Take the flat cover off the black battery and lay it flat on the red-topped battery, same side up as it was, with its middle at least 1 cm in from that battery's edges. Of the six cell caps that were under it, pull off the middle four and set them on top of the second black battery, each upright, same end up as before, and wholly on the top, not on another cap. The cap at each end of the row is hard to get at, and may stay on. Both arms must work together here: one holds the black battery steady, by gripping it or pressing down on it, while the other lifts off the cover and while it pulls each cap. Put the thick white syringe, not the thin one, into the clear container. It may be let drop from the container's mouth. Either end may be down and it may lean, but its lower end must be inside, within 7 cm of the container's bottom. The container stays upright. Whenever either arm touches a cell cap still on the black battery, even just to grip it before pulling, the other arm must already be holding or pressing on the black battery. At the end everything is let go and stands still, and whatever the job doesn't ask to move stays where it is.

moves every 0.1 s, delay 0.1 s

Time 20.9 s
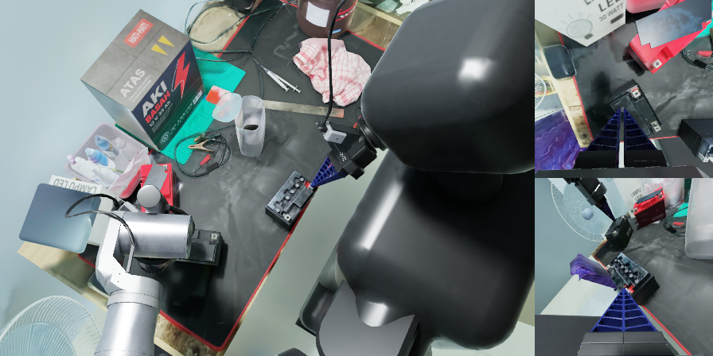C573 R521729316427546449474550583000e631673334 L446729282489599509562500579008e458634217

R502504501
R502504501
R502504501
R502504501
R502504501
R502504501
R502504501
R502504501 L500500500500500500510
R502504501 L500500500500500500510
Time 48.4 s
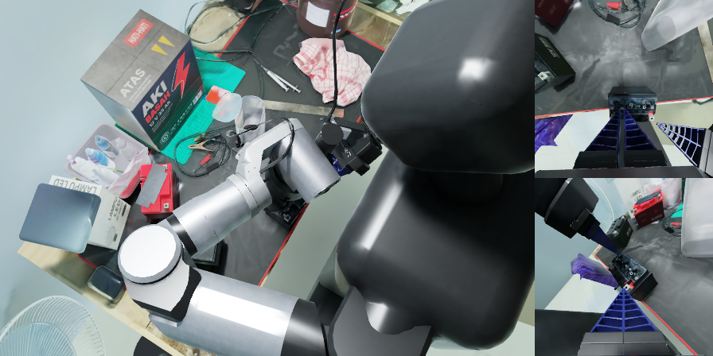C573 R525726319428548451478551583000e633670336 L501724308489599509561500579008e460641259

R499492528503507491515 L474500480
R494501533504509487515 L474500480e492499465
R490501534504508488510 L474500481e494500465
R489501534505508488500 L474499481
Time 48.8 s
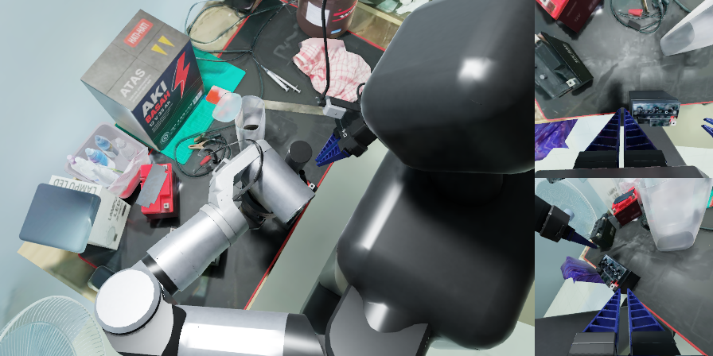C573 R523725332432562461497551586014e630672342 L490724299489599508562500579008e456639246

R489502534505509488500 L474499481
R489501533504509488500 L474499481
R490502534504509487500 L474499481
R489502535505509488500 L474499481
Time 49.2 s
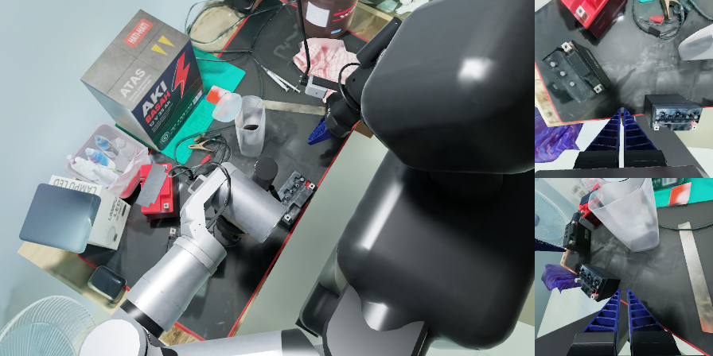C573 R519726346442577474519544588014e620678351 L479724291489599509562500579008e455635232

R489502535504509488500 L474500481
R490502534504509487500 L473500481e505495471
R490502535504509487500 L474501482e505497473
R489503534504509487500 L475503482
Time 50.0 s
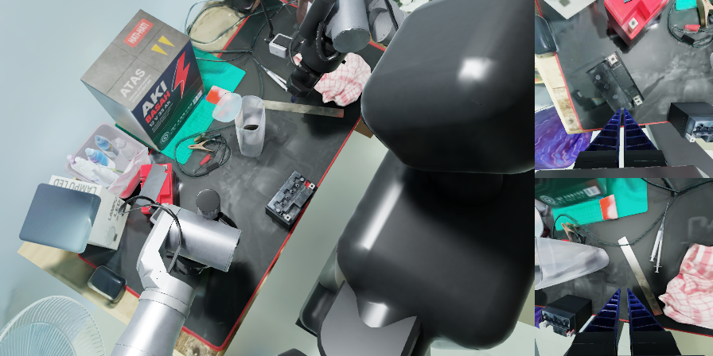C573 R512729374472596496557520580014e589678374 L464728280489599509561500579008e458633217

R491503533503509486500 L500505500
R491504532503509488500
R494503520502506492500e481480518
R497507513501504494500e489480517
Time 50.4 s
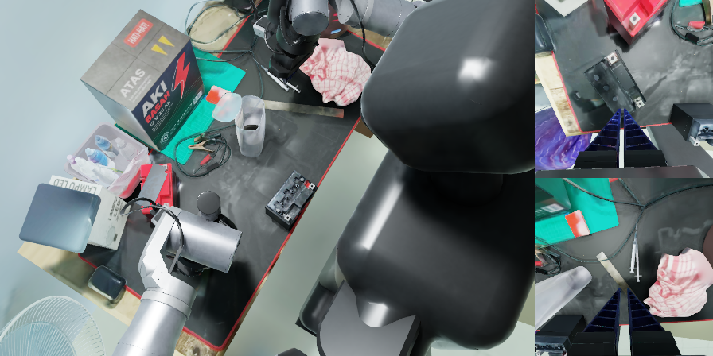C573 R509731385487599502567508574014e577673381 L464729280489599509561500579008e458634217

R499511515502503495500
R498511511501503496500
R498507508501502497500
R498507504e496489508
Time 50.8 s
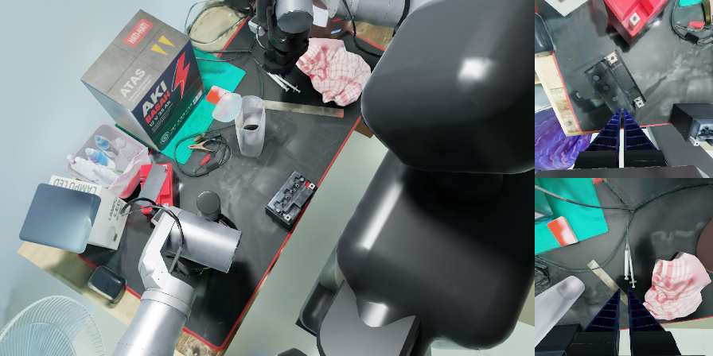C573 R508735390494600504571501571014e573668385 L464729280489599509561500579008e458634217

R499508502e499487510
R502507503
R501505501500501499500
R500505502
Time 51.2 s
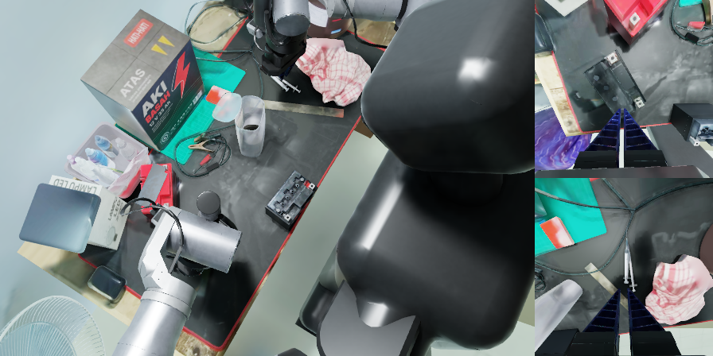C573 R507737390494600504571501571014e572666386 L464729280489599509561500579008e458634217

R499505501
R500505501e498493505
R500504501e499491506
R502502503
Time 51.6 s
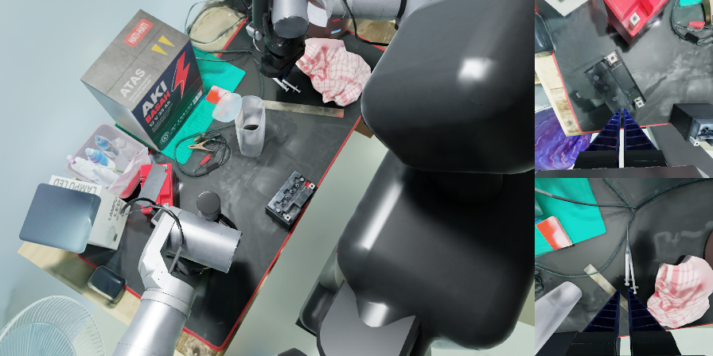C573 R507739391494600504571501570014e571665387 L464729280489599509561500579008e458634217

hold
hold
hold
R501509502 L499500500500500500510
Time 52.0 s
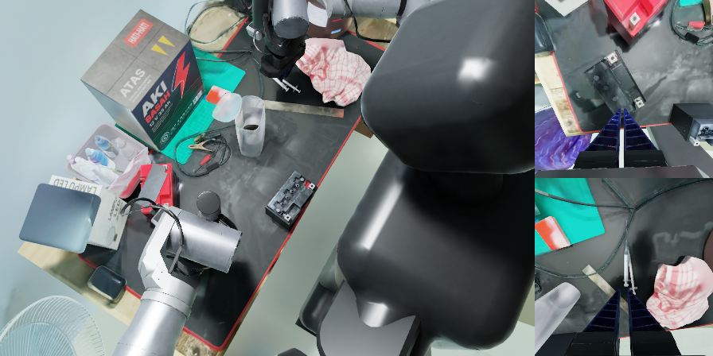C573 R507740391494600504571501570014e571664387 L464729280489599509561500579008e458634217

R502518502500502499500 L499500500500500500510
R503520501 L500500500500500500507
R502518500
R501515500 L500490500
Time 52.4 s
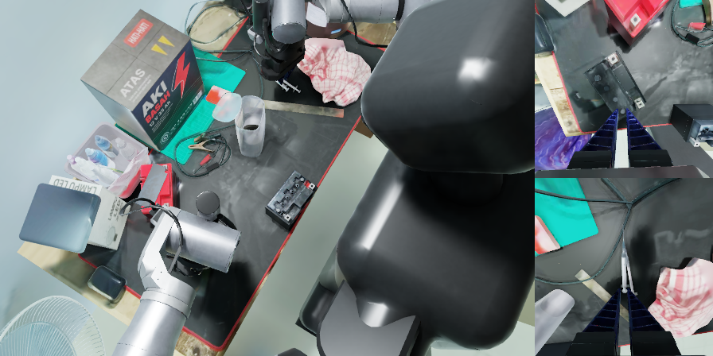C573 R507746392495600505573500569014e571666386 L464729280489599509561500579017e458633217

R501513500 L500480500
R500509500 L498474503500501501540
R501506499 L499476503500501501540
R500504499 L499480502501500501529
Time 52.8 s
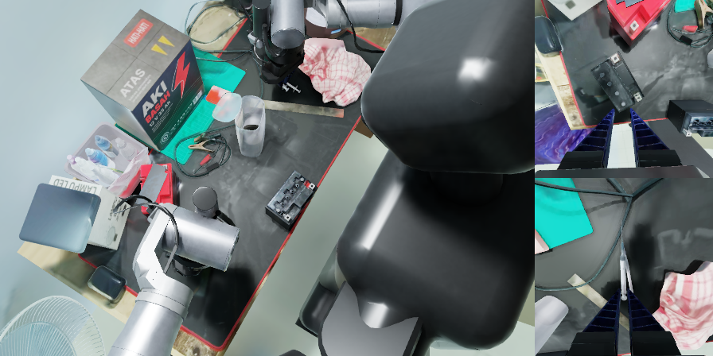C573 R507750392495600504573500569014e570667385 L464721280489599508561500579050e458629216

R501503500 L499485501501500500510
R500502500500500500492 L499488501
R500501499500500500492 L499489502
L500490502
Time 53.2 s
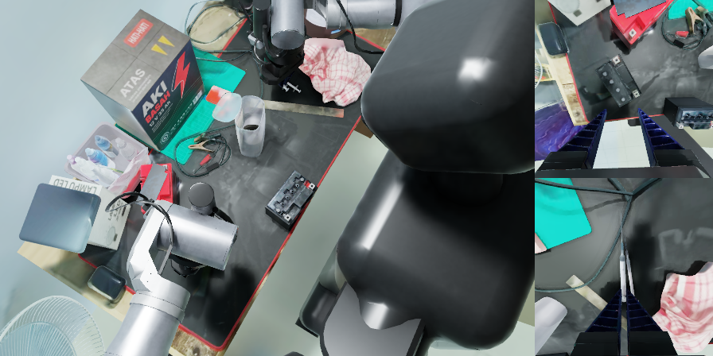C573 R507751392495600505573500569008e570667385 L464717280490599508561500579059e458627215

L500491501
L499493501
L499493501
L499493501
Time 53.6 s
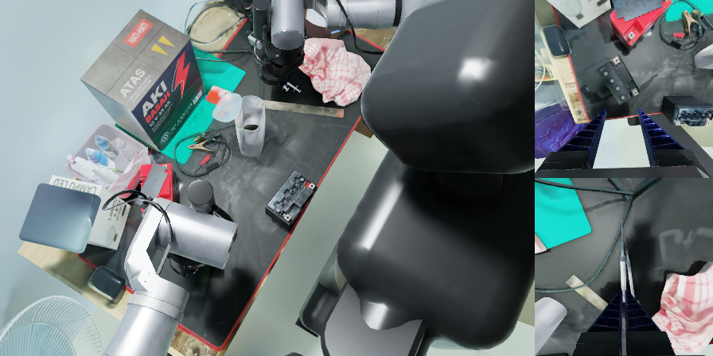C573 R507751392495600505573500569007e570667385 L464714280490599509561499579059e458625215

L499493501
L500495501
L500497501
L500498501
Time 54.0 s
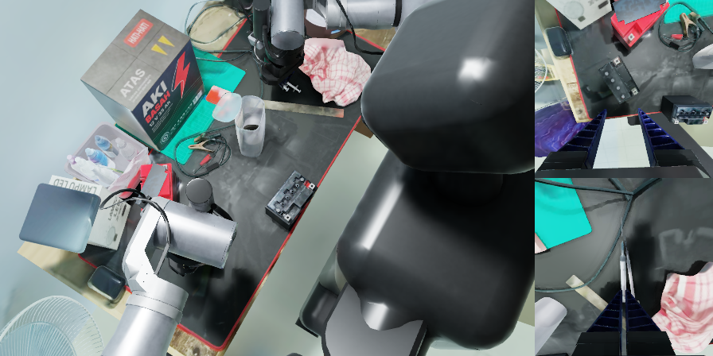C573 R507751392495600505573500569007e570668385 L464713280490599509561499579059e458624214

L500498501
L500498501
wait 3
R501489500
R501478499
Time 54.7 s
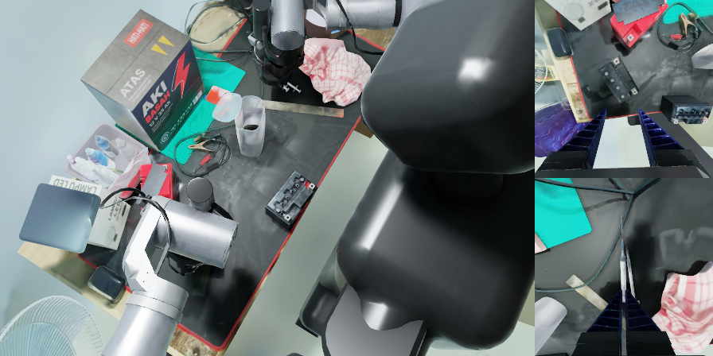C573 R508750391496600504572500569007e571667385 L464712280489599509561500579059e458624215

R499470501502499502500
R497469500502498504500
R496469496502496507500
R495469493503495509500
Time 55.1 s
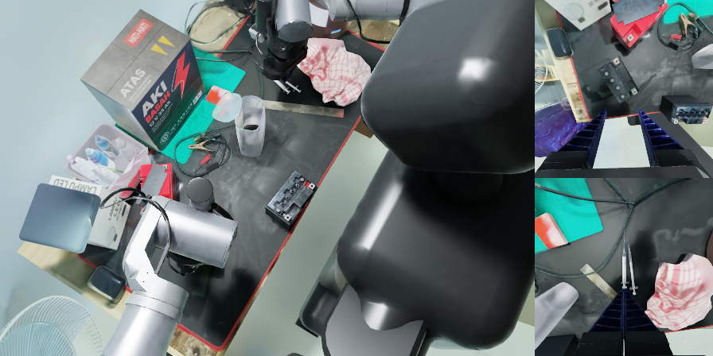C573 R508738390491599505571503571004e574664388 L464712280489599509561500579059e458624215

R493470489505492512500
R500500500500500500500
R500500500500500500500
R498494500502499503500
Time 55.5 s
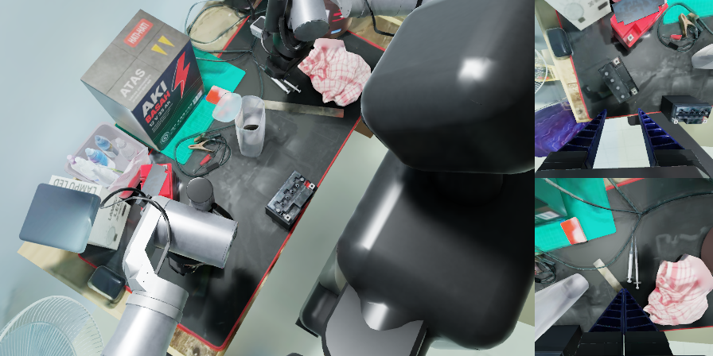C573 R507734387485599507567505574004e578663389 L464712280489599509561500579059e458624215

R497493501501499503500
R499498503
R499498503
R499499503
